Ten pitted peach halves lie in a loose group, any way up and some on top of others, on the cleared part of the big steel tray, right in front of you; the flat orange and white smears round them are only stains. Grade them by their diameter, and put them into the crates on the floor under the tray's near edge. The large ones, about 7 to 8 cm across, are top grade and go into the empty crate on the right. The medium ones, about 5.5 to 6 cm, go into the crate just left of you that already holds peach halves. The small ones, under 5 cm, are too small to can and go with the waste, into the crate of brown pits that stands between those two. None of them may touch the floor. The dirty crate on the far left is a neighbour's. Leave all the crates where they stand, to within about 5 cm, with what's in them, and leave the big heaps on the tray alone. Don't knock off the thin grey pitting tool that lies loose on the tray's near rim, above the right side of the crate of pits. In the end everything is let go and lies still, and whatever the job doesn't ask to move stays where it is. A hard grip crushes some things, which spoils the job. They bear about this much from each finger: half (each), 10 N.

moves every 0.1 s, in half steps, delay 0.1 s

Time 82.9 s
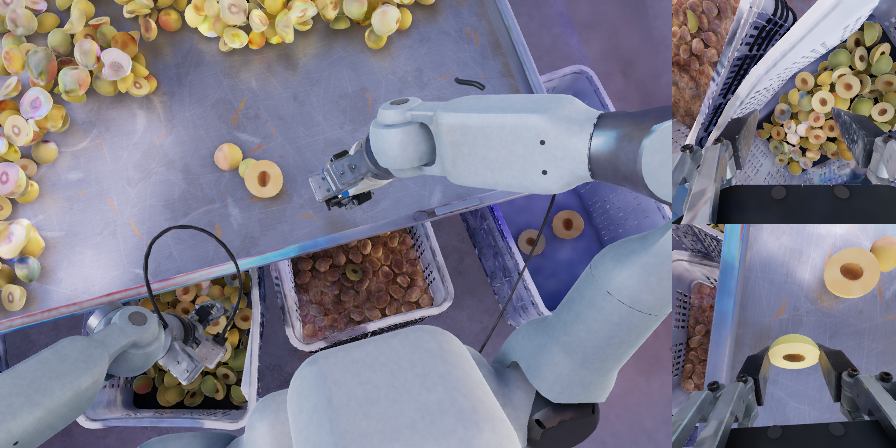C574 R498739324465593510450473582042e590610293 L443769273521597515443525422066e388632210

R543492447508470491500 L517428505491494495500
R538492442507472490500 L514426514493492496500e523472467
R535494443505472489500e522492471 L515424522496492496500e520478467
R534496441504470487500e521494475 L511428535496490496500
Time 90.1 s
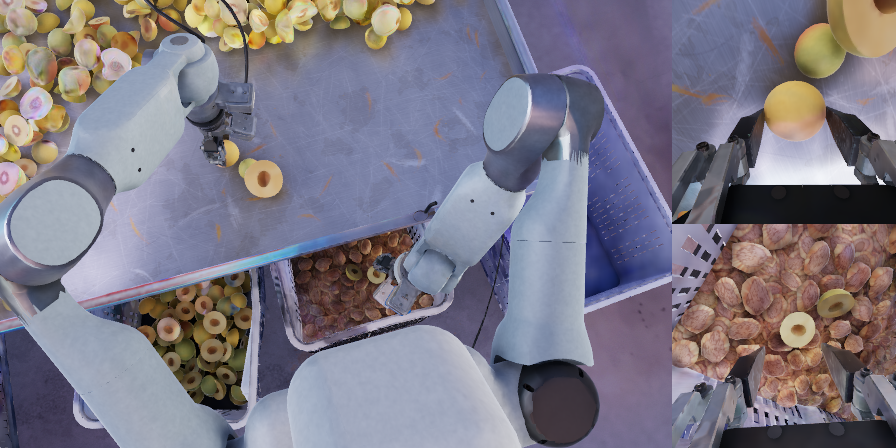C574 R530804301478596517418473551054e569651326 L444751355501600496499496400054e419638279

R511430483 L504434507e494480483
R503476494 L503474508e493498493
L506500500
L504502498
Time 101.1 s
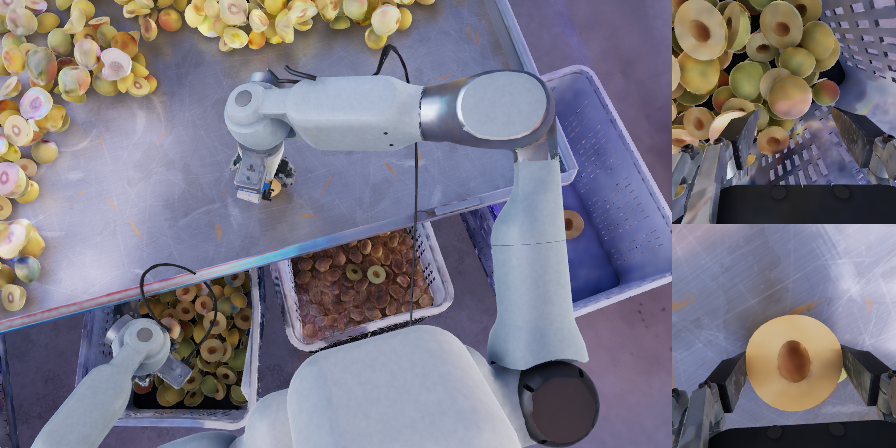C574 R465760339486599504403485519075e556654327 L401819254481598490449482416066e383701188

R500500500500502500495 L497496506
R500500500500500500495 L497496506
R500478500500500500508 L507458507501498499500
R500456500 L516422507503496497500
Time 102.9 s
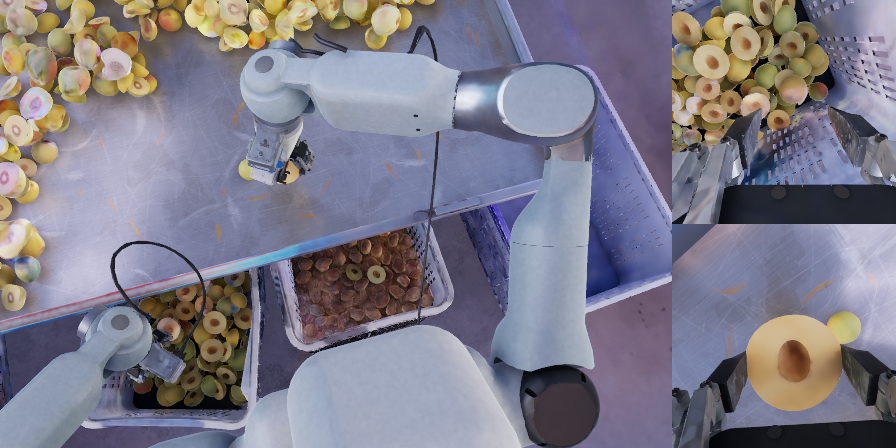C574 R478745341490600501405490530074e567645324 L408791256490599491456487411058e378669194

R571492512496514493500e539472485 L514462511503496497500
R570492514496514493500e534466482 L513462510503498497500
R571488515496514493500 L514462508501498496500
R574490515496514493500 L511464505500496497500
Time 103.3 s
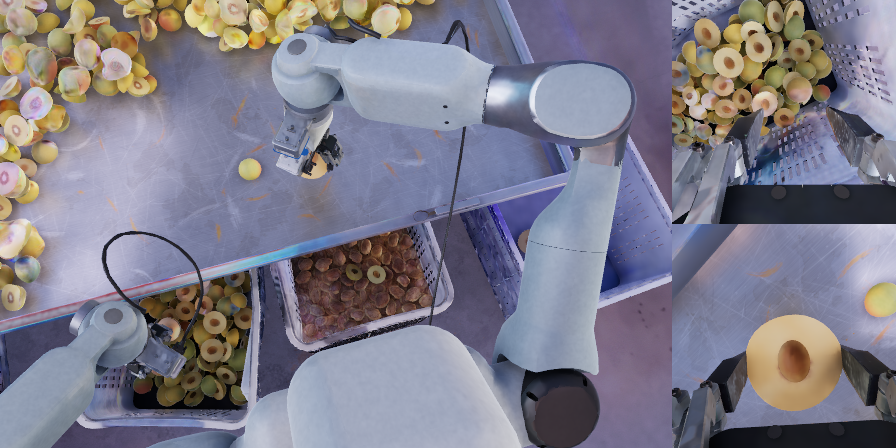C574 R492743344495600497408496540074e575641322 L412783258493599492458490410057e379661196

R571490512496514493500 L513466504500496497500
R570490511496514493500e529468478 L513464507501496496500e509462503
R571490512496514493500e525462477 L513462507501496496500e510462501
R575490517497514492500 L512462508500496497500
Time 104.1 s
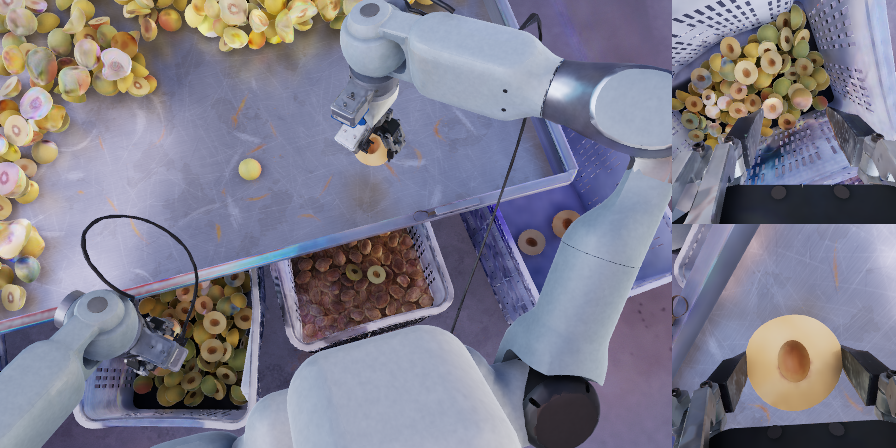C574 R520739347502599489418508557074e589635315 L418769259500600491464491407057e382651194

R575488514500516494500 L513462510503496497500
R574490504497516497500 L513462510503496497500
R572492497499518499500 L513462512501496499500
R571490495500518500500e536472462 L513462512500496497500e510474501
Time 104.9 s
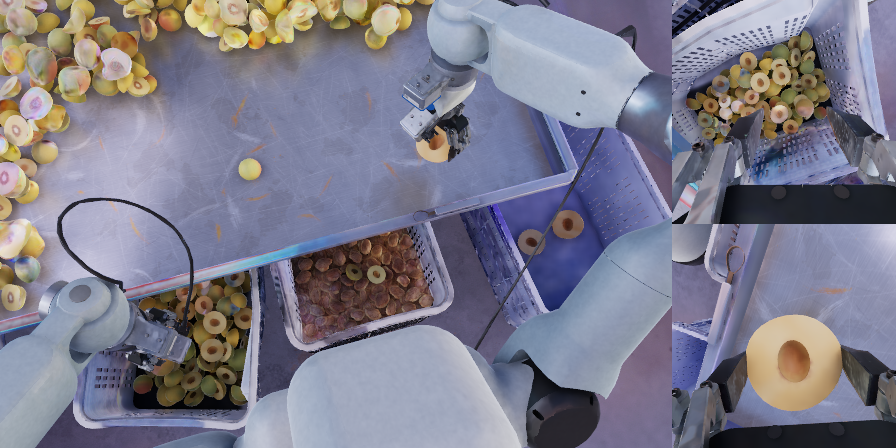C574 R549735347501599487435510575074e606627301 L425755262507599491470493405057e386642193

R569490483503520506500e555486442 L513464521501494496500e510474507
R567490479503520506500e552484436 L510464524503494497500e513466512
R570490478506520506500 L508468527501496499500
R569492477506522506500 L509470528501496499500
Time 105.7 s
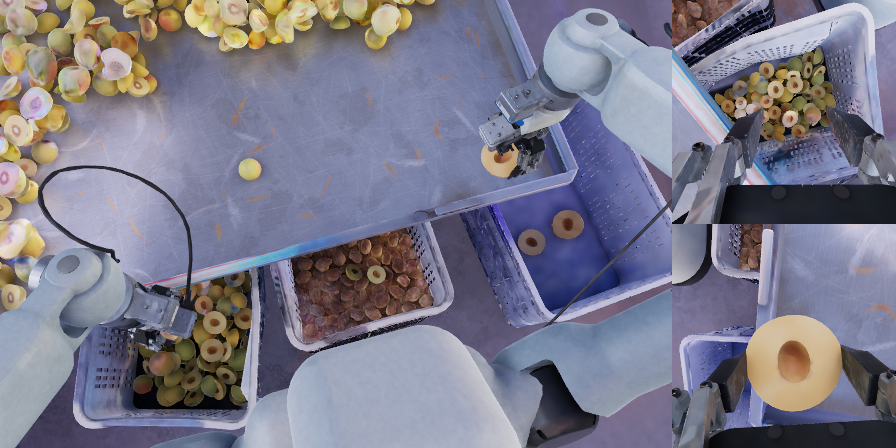C574 R576732339489599496460499592074e631630274 L432743270513599492478495403057e388635199

R564490473506522508500e542516415 L509484539501496499500
R564490476506522508500e526500414 L508486541501494499500
R569490477507522507500 L507488542
R566490474507522507500 L505490544501496499500
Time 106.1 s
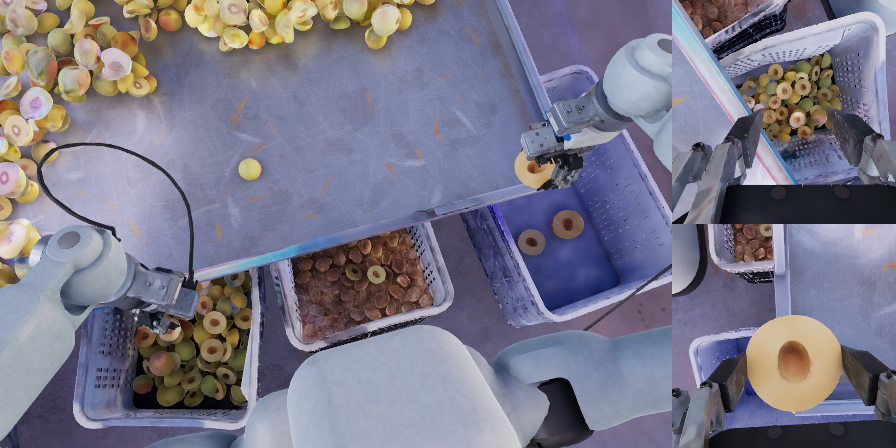C574 R589730334483599502475494597074e638633258 L434741277515599492481495402057e389631206

R566492474506522508500e497476417 L505492544501496499500
R567494476506522508500e485464423 L504494545503496500500e511478541
R573498476506524506500 L504496545501496501500e512480542
R572500474506524506500 L504496542500496500500
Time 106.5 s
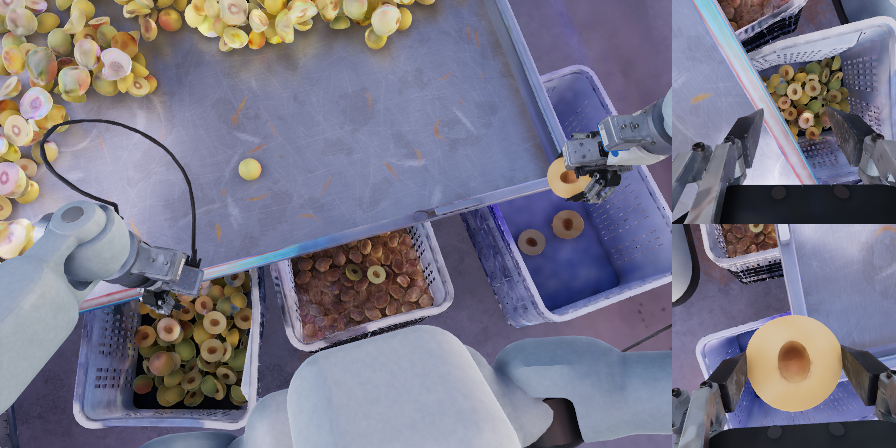C574 R602729330478597509491488599074e638630243 L435740285516599493484495401057e391628214

R570508476506522506500 L505498544
R569516477506522506500 L505498544501496501500
R565528479504522504500 L508498544
R560536480503520503500e492492479 L508498544501498501500
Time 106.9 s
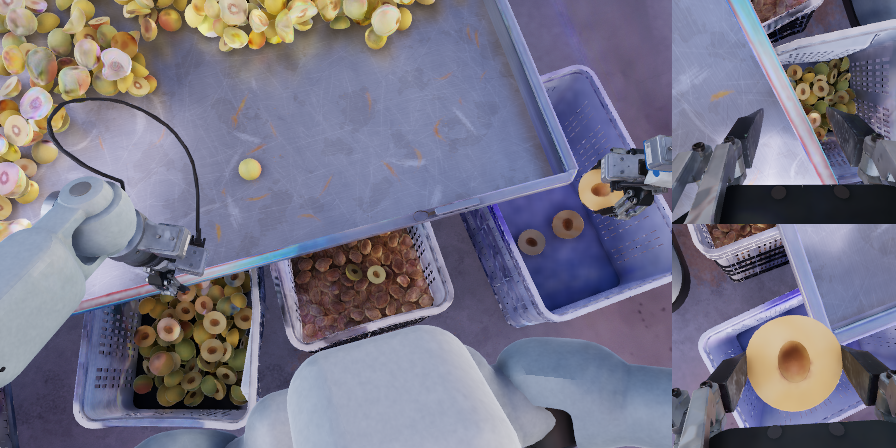C574 R615733326477596517506484599074e637629233 L437740293516598493486495401057e393625222

R551548485500518500500e497496494 L507498545
R546556486499516499500 L507498545503496500500
R536564488496512499500 L508498544
R528568491496510499500 L510500542
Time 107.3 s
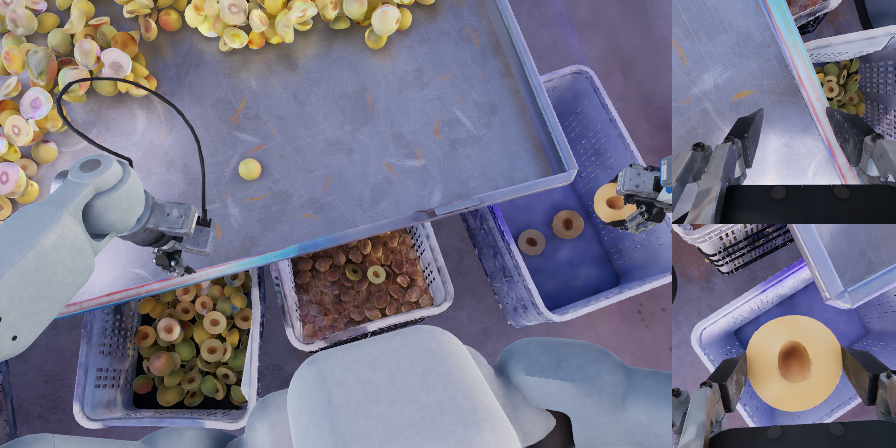C574 R623743323478596519516484597074e637630233 L439740301516599494488496401057e396624230

R524570495497508497500 L511500544500500503500
R522570494496508496500 L511500544
R518570495496508496500 L510500545503498503500e509504539
R518570495496506496500 L510502545e508508535
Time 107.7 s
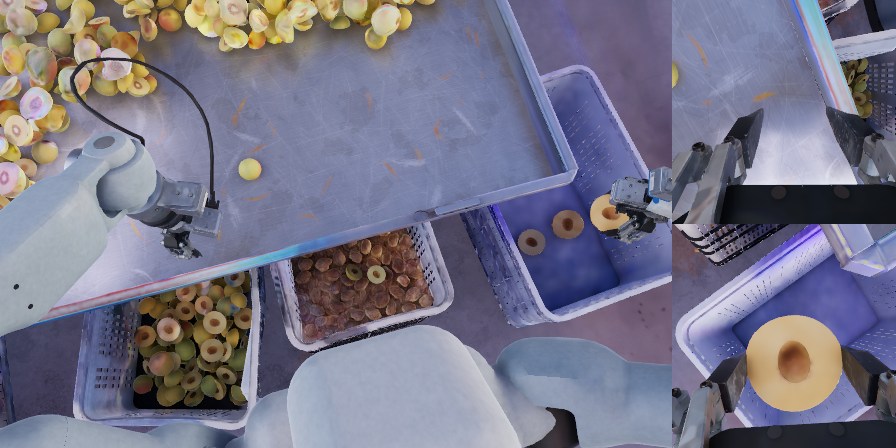C574 R627757323482597519522486597074e640633238 L441740308514599494489495401057e399623239

R518572495494506494500e511518541 L514502544
R520572497494506494500e511520544 L514502544501500501500
R518572495496506496500 L512502542502500504500
R521570495496508496500 L512502542
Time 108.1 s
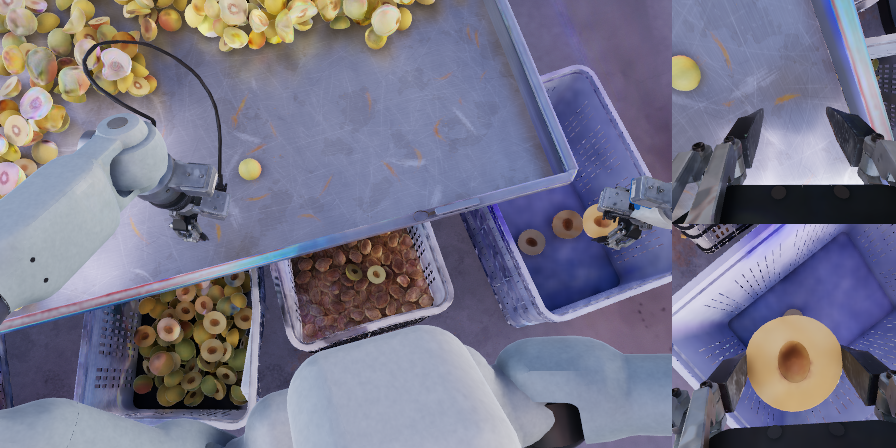C574 R630771324485597517525487596074e643639245 L443742316513599494490495401057e401624246

R520570494494506494500 L514504544503500503500
R520572497496506496500 L514504544
R520572497496506496500 L517504541502502504500
R521572495494506494500 L515504542
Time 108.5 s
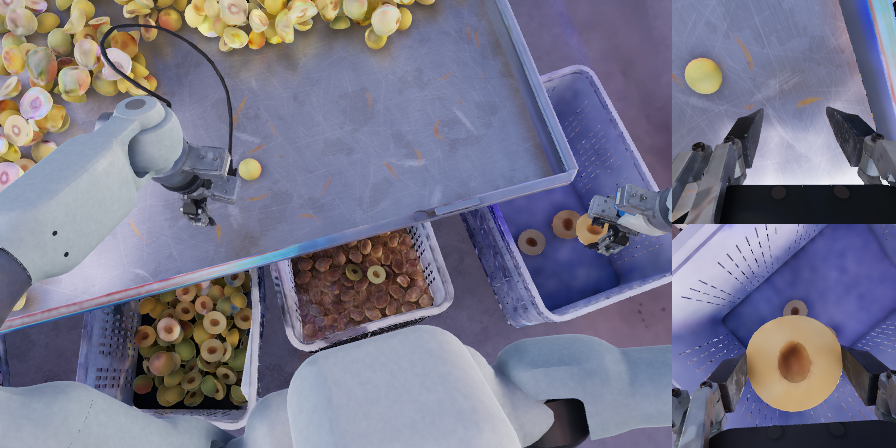C574 R633786323488598514529490595074e646646252 L445743323510599495489496401057e406624254

R520570497497506494500 L518504542502502504500
R520570497497508494500e506540534 L515504542
R522570494494508494500 L517504541502502504500e516512535
R521570498496506496500 L514504541
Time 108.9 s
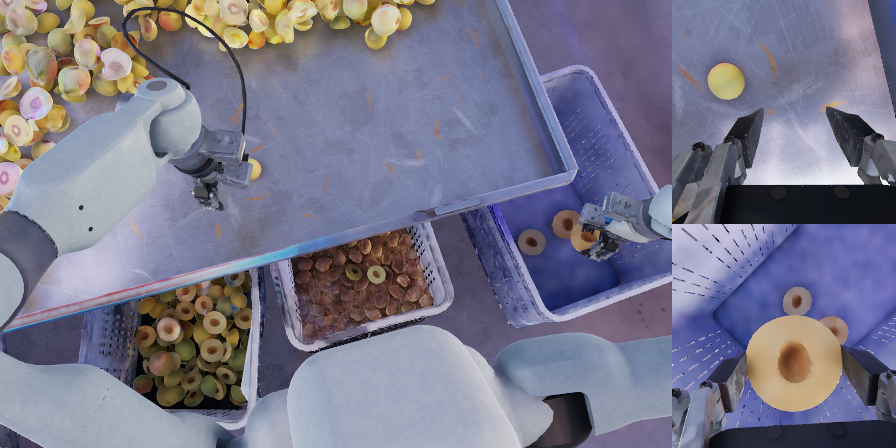C574 R636800322492599512533492594074e648656258 L448744331507600495488496401057e410625261

R521570501497506494500 L519504541503502503500
R523570497497506494500 L518504542
R520570497496506496500 L518504542502502504500
R523570497494506494500 L515506542
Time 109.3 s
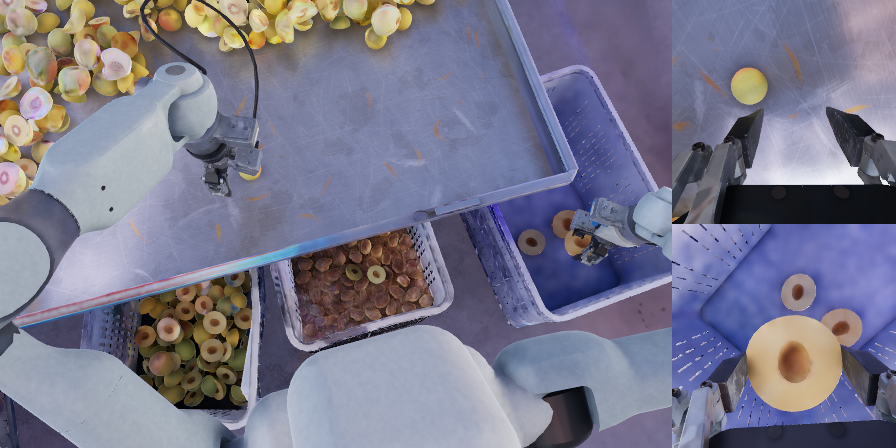C574 R639815323495599510536492593074e649666262 L451746338505600495487496401057e414627267

R517542500497504497500 L511502527
R516536498498504496500 L509502522503500503500
R517540500498504496500 L512502525
R510544496497504497500 L513502527
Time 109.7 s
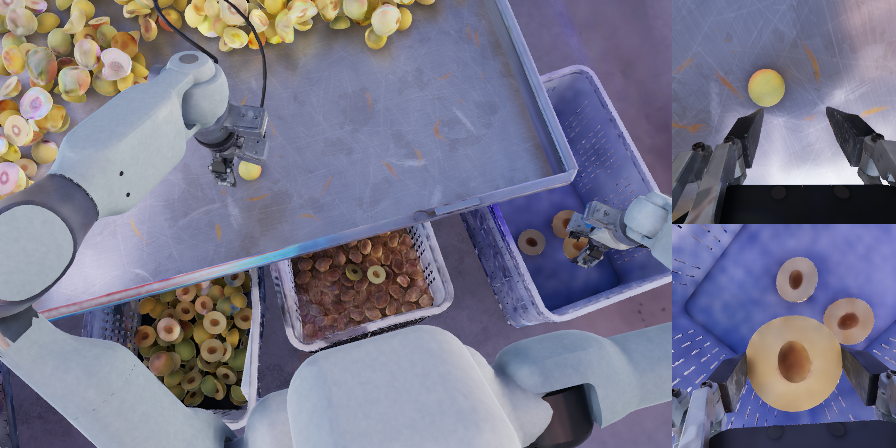C574 R642824323497600509539493592074e649674265 L453747343503600496487497401057e418629271

R511524497 L508498518
R513520498 L507498515501502501500
R513522498497502497500 L509500514e499514510
R508524497 L509500514e496518510
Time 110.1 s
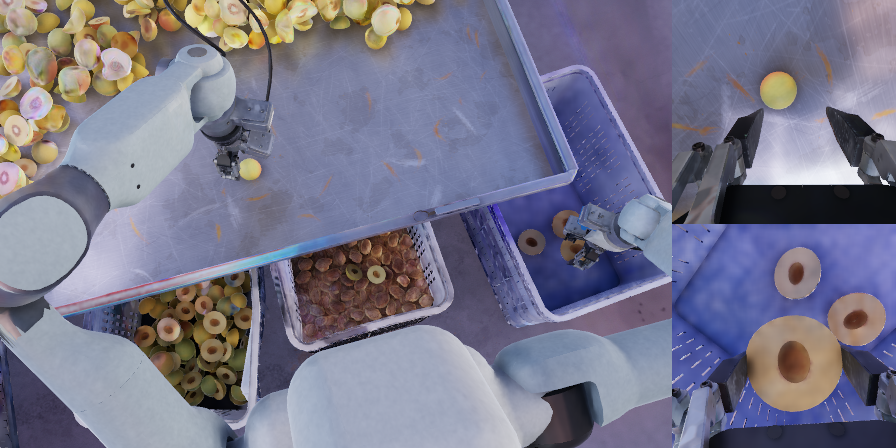C574 R643829323498600507540494591074e649679266 L454747346501600497486497401057e420630274

R508518500 L507500513
R508512500 L505498513
R507512498500502497500 L504498510501500501500
R507514498 L506498511
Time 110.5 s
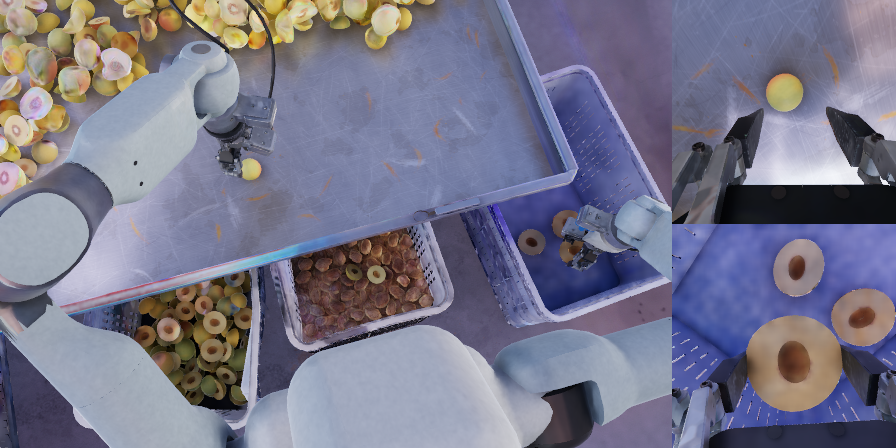C574 R644832323499600507541494591074e648682267 L455748347501600497487497401057e419632275

R506514497 L506498511
R507512498 L504498510e494514506
R504506498 L504498507e493512504
R504502498 L504498504
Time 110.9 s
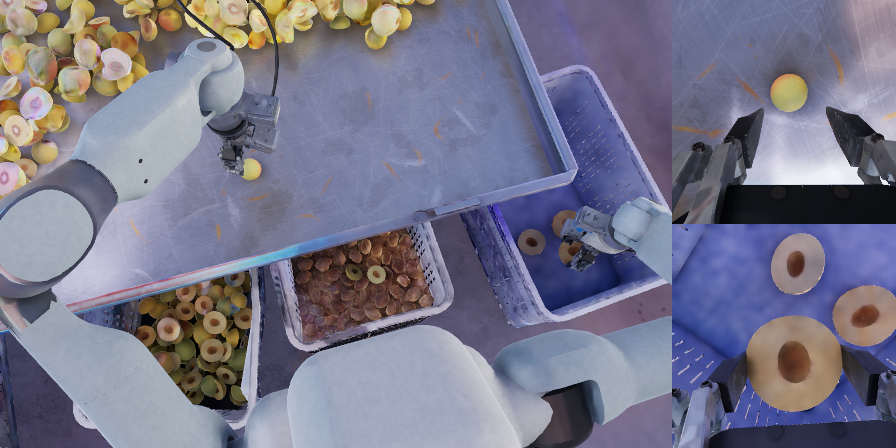C574 R644834323500600507542494591074e648684267 L456748348501600497486497401057e420633276

L502496504
L502496504
L502496504
hold
hold
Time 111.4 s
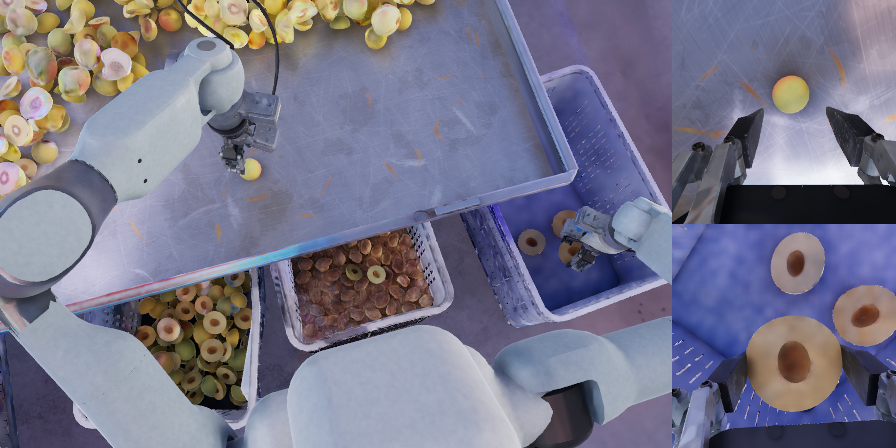C574 R645834323500600507542494591074e648686268 L456748349501600497486497401057e419634277

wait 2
R503530500 L500516500
R507558501 L500532500
R508574497 L500542497
R514572500 L498544496
R514556500 L498542496
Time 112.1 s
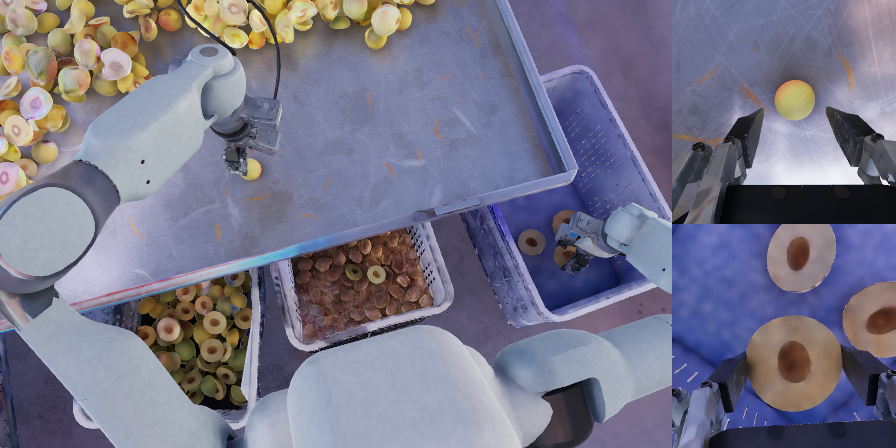C574 R646847323499600507541494591074e646695270 L456754350502600498486498401057e419637278

R511544500 L497540494e492530512
R509528503 L494530494497500503495e489526509
R506518503 L501520496497500500495
R503508503500500500514 L501508501500500500495
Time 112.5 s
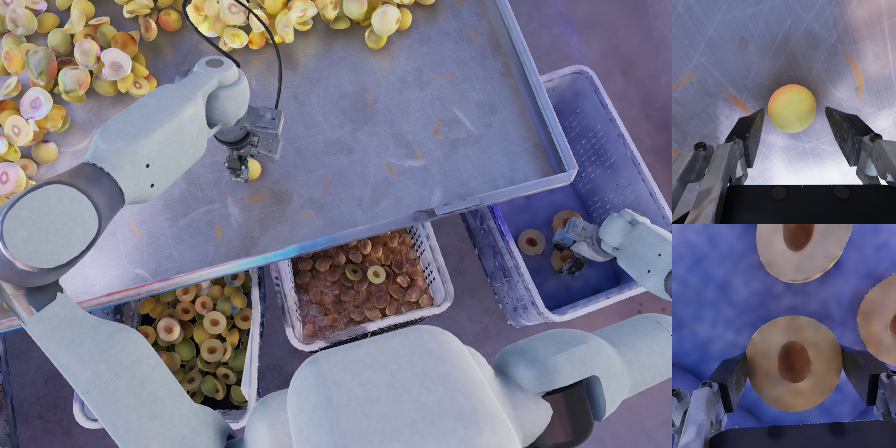C574 R647854323500600506541494591074e644702271 L456760349501600496486497401053e418641280

R500502503500500500513 L501504501500500500495
R497498503500500500509 L503500500500500500495
L501500499500500500495
L500500500501502501495
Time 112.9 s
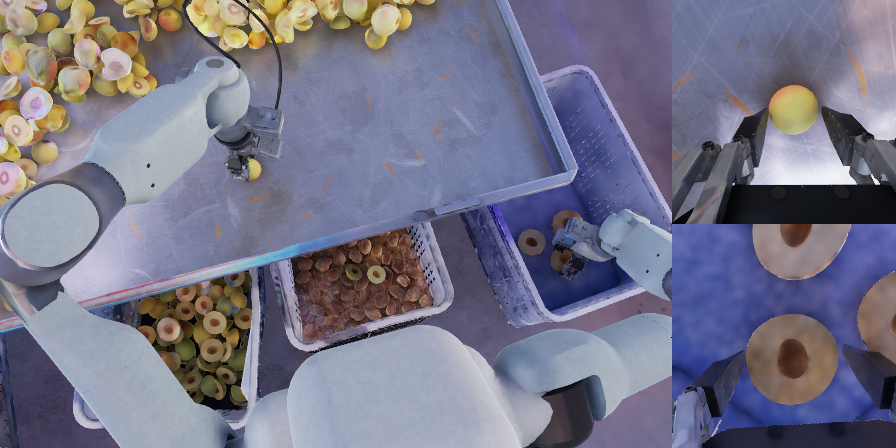C574 R647854323500600506541494591086e643702271 L456760349501600496487497401047e418641280

L500502500501502501495
L501500499500500500495
L501500499500500500495
L500500500500500500495
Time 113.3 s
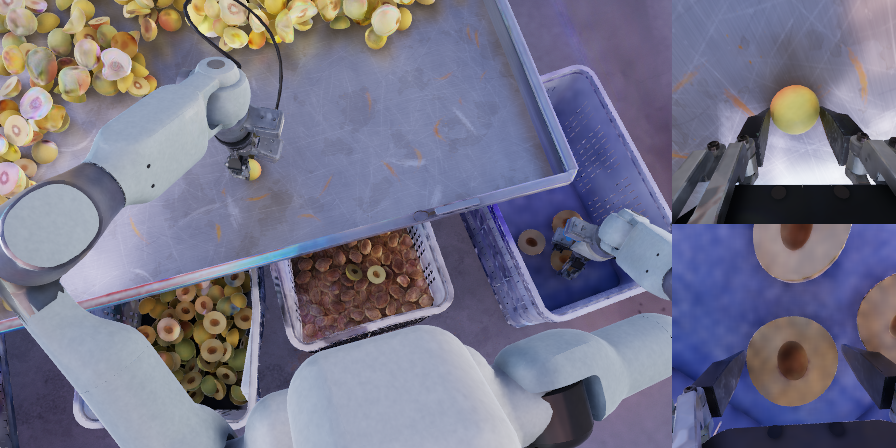C574 R647854323500600506541494591086e644702271 L456760349501600497486497401044e418641280

L500500500500500500495
R496462499 L500480500500500500508
R490424499 L500458500
R486394500 L500434503
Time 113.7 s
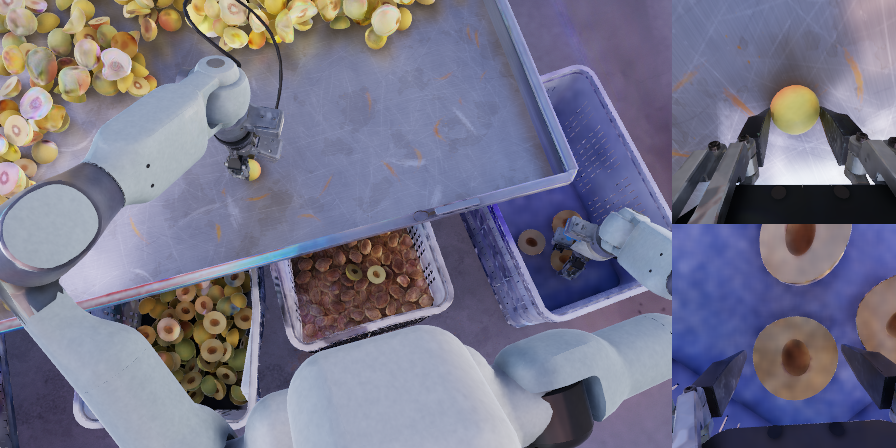C574 R647847323501600506542494591086e645696270 L456756348500600496486496401044e418639279

R476386499 L502424504
R479430502 L502450504e493486485
R486478503 L502482504e491502495
R491502497
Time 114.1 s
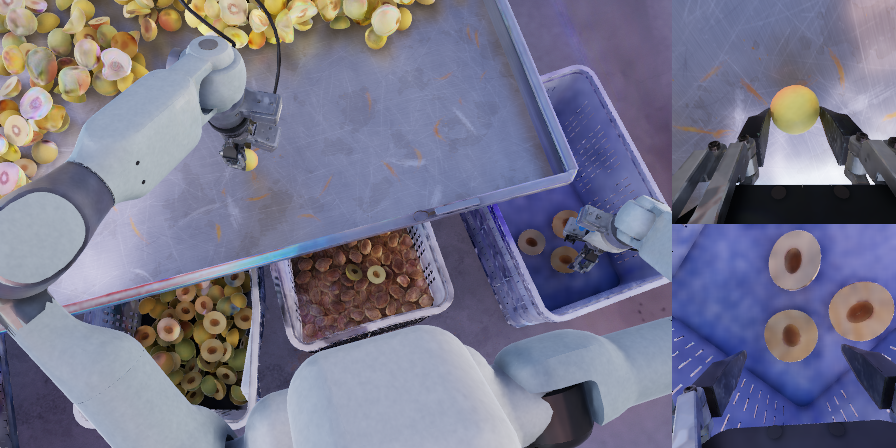C574 R645832323500600507541494591086e648683267 L456747349500600497486497401044e417635276

hold
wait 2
R499492499500498503500 L511496488503502497500
R499482499 L521490475504504493500
R503468500500498503500 L536482460505508489500
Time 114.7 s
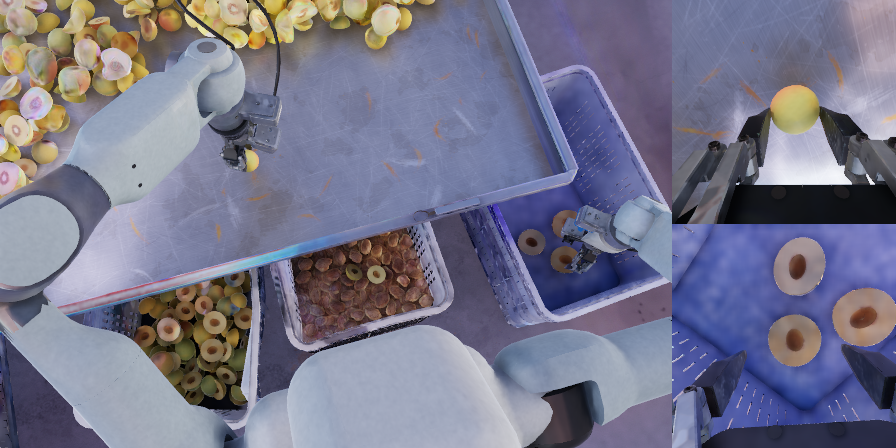C574 R644831322499600506541495591086e648681267 L458746347503600498485499401044e414635274

R501462501500496503500 L544478451508510488500
R502458504502496504500 L548478444508512488500
R497458506502496504500 L549480442507512487500
R500458506500496503500 L547482442507512487500
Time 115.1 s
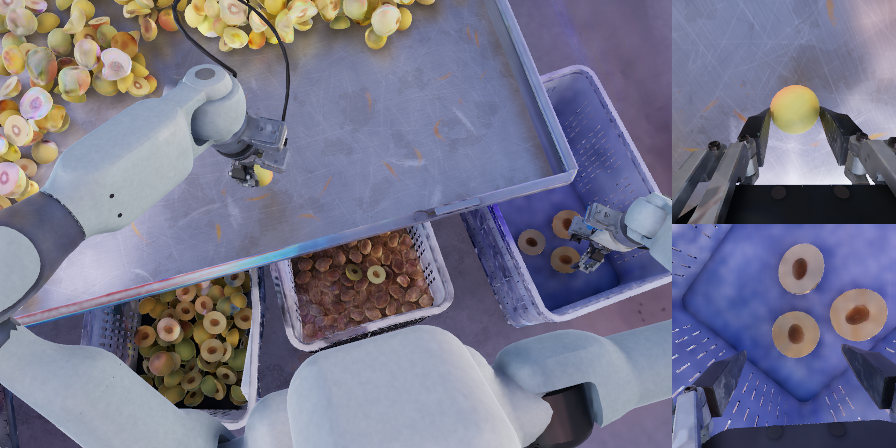C574 R645823322496600506539496592086e649675265 L466742337512599504479506402044e408633266

R496458507502494504500 L545482441507512490500
R499458507502494504500 L545482438507514493500
R500458506 L545482438508516491500
R499458507503496503500 L542486438507516493500e469508465
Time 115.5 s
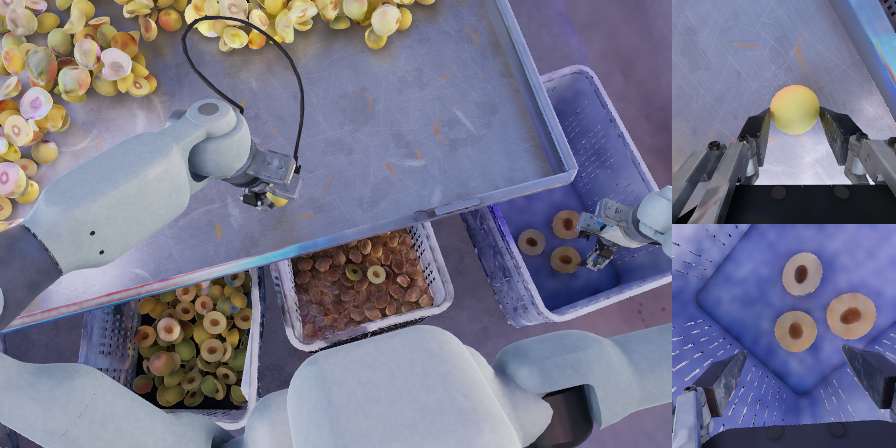C574 R645816322494600505536497593086e649669264 L475739326519598508471513405044e402632258

R497458506502496504500 L541488437507516493500e474510470
R500458503500496503500 L544488437506516494500
R499458507503496503500 L539488435507518496500
R499456507503496503500 L537490435507520498500
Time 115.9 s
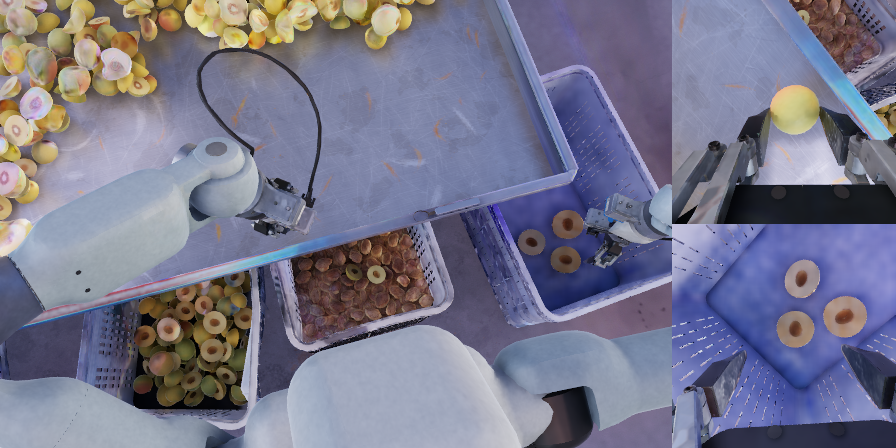C574 R644808322492599506533497594086e649664262 L483736314524597510461519410044e398632252

R499458504501496501500 L534492433507520498500
R499458507501496501500e493464499 L535494434507520498500
R497458506503496503500e492462500 L534498433506520500500
R501460501501494501500 L534506433506520500500
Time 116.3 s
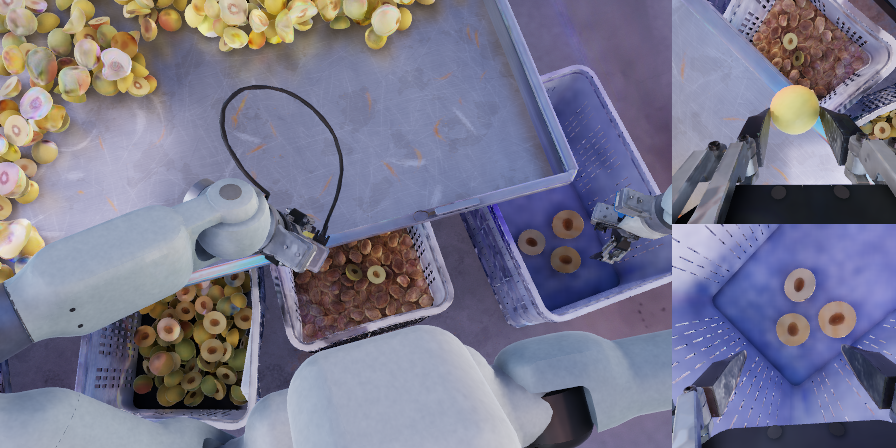C574 R644799323490599507531497595086e648657260 L489735301526596511450523417044e396632248

R500460500 L531510433506520500500e494506497
R499458504501496501500 L528526438504516501500
R499458507 L528538444504512501500
R500458506503496503500 L520554453500506503500
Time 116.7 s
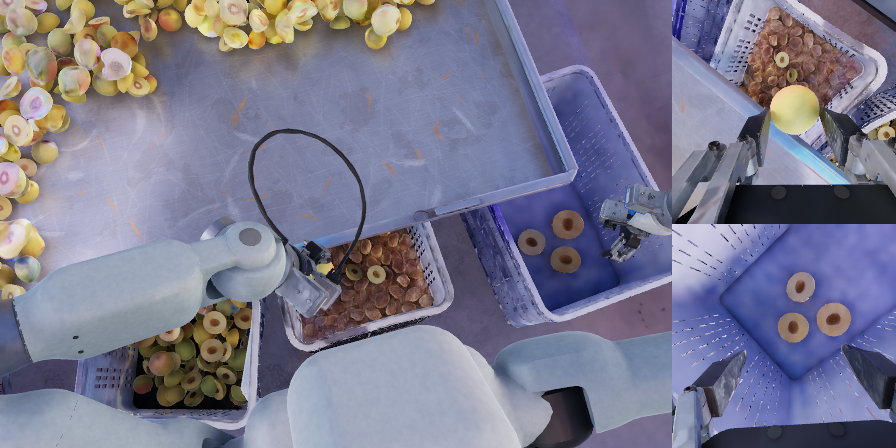C574 R644792322489599506529497596086e646651259 L495739290527595513441527424044e396633250

R497458506 L515564461
R502458504503496500500 L505574477496496502500
R500458506 L500578483496492502500
R500458506503496500500 L497578492496490502500e528518554
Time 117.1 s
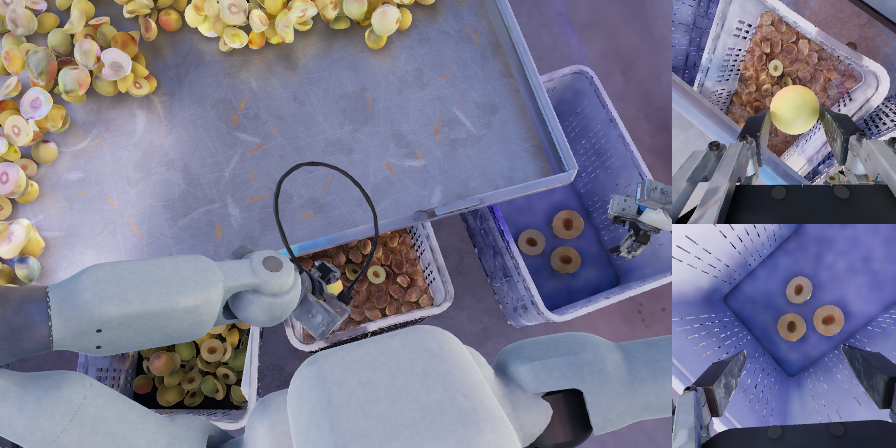C574 R645784322488599507526496596086e645646256 L498752287526595515443528423044e400636259

R499458507 L496580490493490502500e533516556
R497458506503496500500e486466495 L490580496494490503500
R499458507e484464493 L492578500494488503500
R500460503503496500500 L492578500494488503500
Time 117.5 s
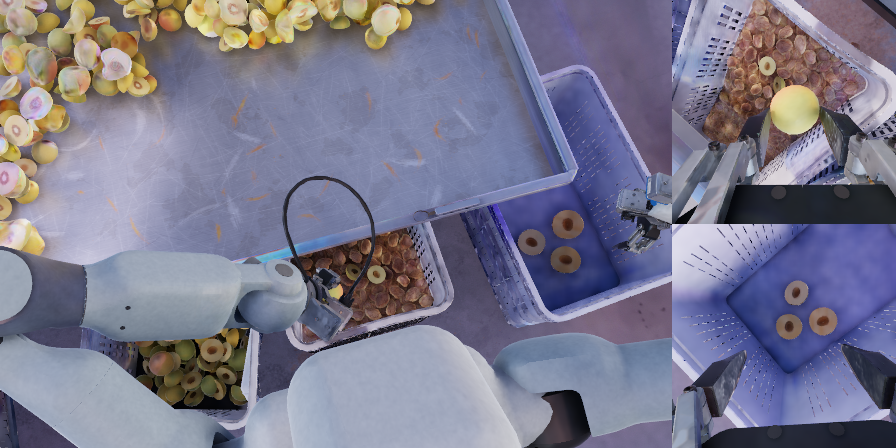C574 R645776323488599508524495597086e643640254 L498766287525596515449526418044e405642269

R500460503 L493578502496488502500e535530550
R500458503504496498500 L493578502496488502500e541526550
R500458506504496498500 L487578502496488504500
R499460504 L489572500494488503500
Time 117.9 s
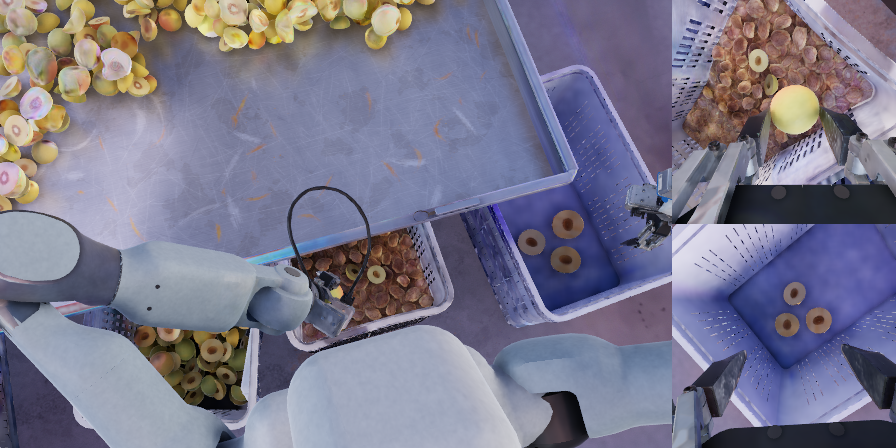C574 R645768323488599510522493597086e641635252 L498781289523596515456525414044e411649279

R499466507503498500500 L493562499494492503500e532526533
R499472507 L493552502497492503500e539508532
R499484504 L490530502
R499486504 L489526497
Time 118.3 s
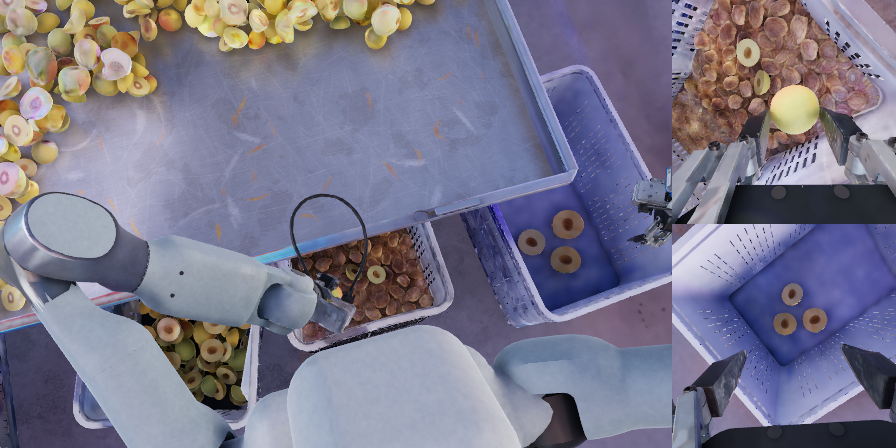C574 R645763323488599510521492597086e639632250 L497790289522596515460523411044e416654284

R500484503503498500500 L493526499497496500500e524500515
R499484504 L493528499e530496518
R500488503 L490524502
R499490501 L490520502500498503500
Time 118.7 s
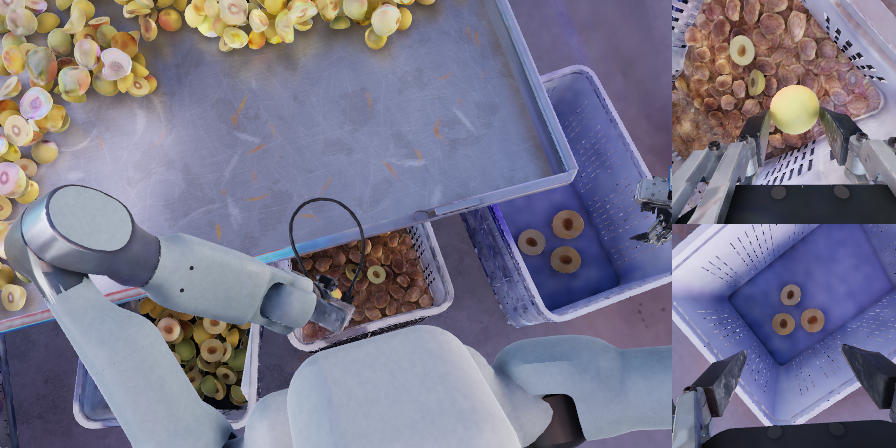C574 R645761324488599511521491597086e639631249 L497794290522596515462522410044e419655287

R500488503 L493518499
R500488503 L493518499499496501500e522498512
R499488504 L493518499e524496512
R499490504 L492516500
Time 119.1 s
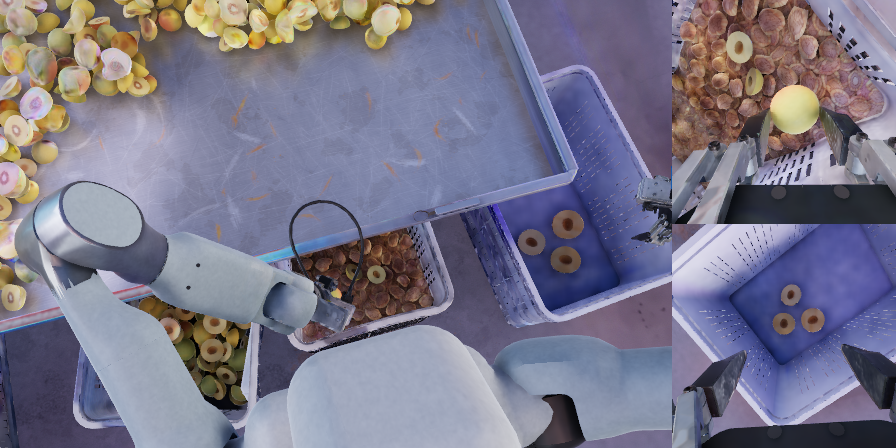C574 R645760324488599511521492597086e638631249 L498796290522596515464522409044e421656288

R500494503 L492510500
R500496503 L491506497
R500496503 L494504497
R500496503 L494504497
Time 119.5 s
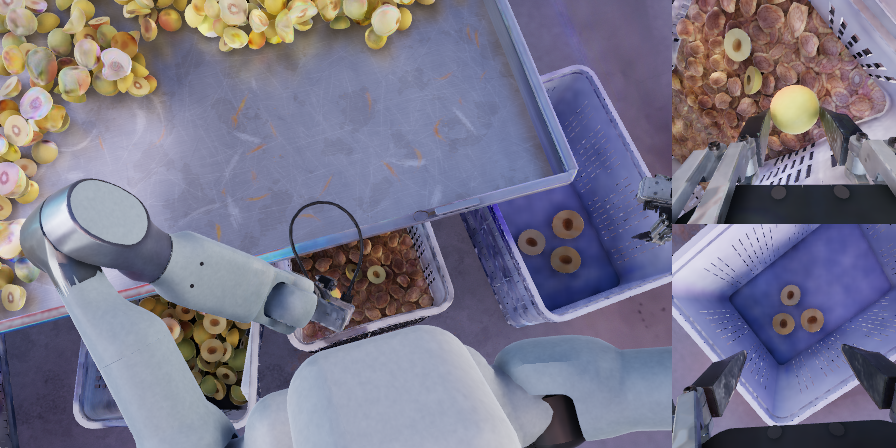C574 R645759324488599511521491597086e638630249 L497797290522596515464522409044e422656289

R499496501 L494504497
L494504497
L496504499
hold
hold
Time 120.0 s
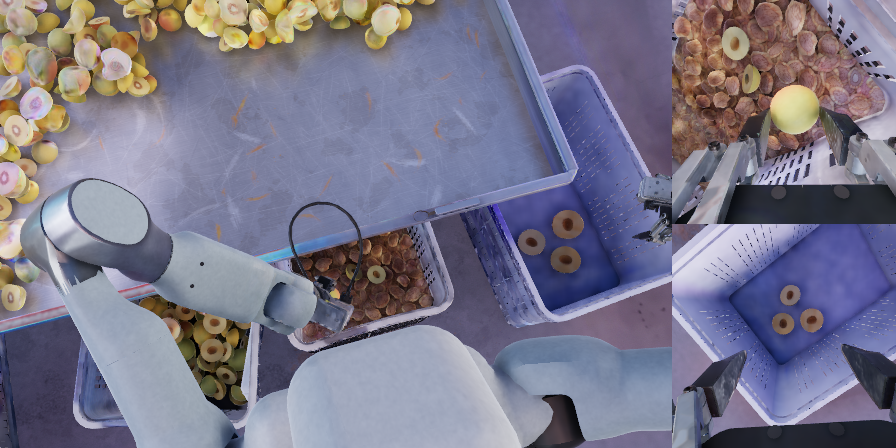C574 R645759324488599511521491597086e638630248 L497798290521597515464522409044e423658290

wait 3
L502528507
L506558514
L506572517
L506572520
L505560518
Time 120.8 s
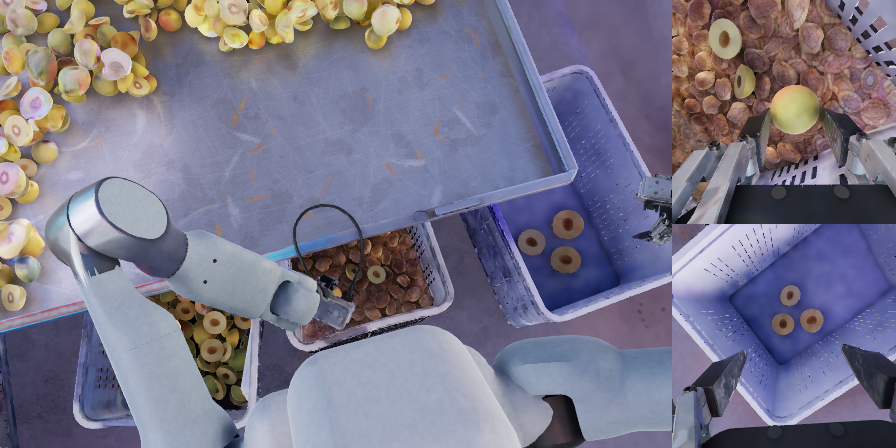C574 R645759324488599511521491597086e638630248 L498810293522597514464522409044e426666293

L503546514
L503530508e494536500
L500520506e490528496
L504506504500498500514
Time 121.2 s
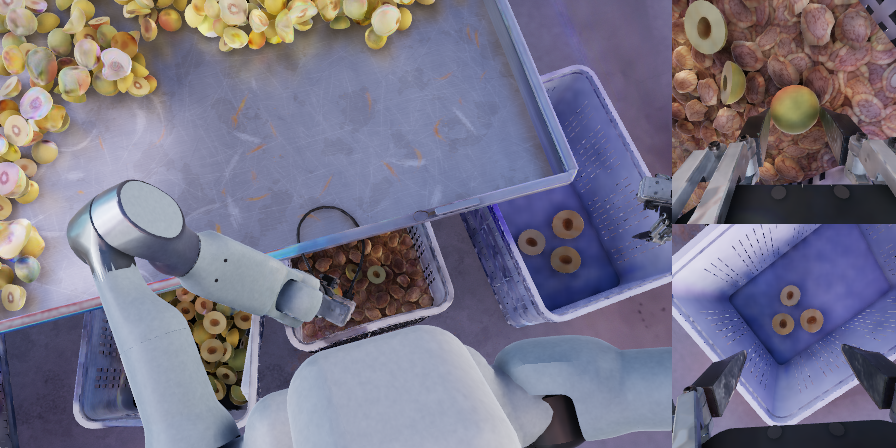C574 R645759324488599511521491597086e638630248 L498818294521597514463521409044e427673294

L507496507500498500513
L509496505500500497509
L509496505
L504496504
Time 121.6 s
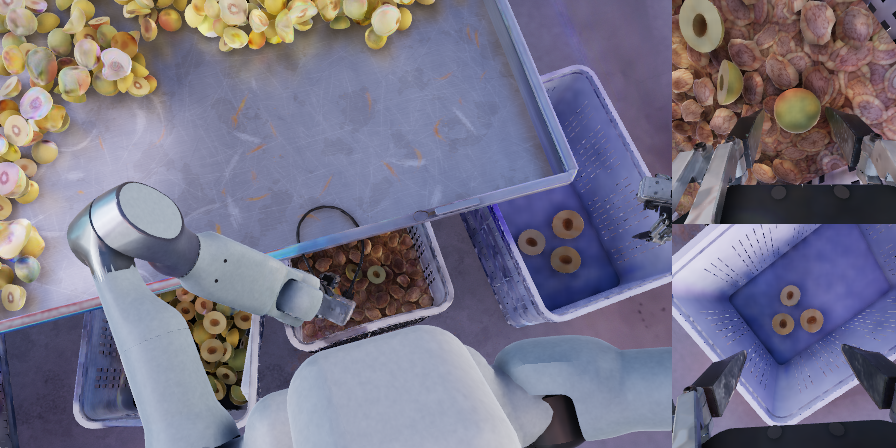C574 R645759324488599511521491597086e638630248 L498818294521597514463521409056e427674294

L502496504
L503496503
L501474496
L498452490
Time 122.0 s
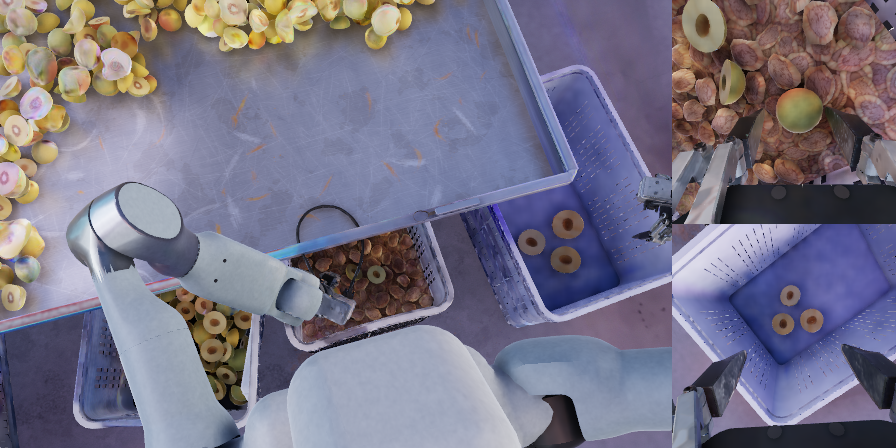C574 R645759324488599511521491597086e638630248 L498816295521597514464521409056e426671293

L495420479
L492400473
L497390475501506499500
L501388479503512500500
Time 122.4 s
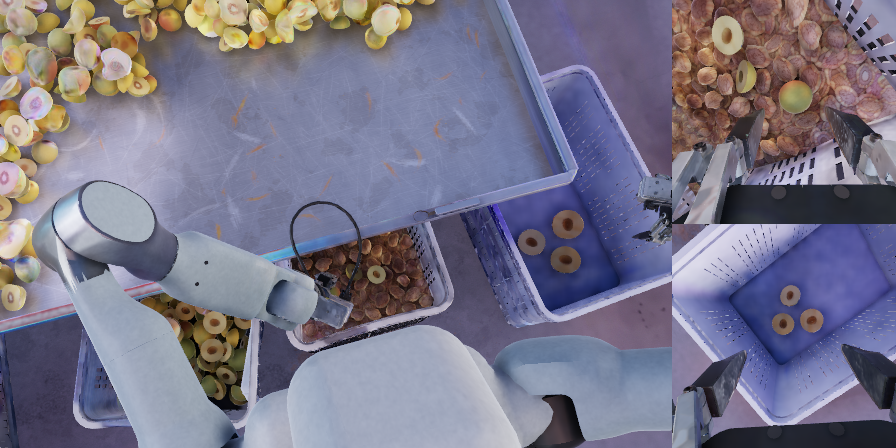C574 R645759324488599511521491597086e638630248 L496798290521597514463521410056e421658288

L505388483503516500500
L505386486504518498500
L505386489506518497500
L504388490506518497500
